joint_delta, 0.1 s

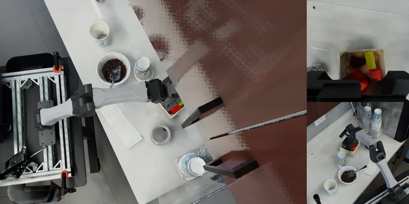R joints 3 144 134 -59 -10 -24, 536 36 45, 35 19 -92, 48 -88 0, 63. Camera 444 -199 1246, 3 19 -98, 99 -12 1

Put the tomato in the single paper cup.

R500499494503497497501
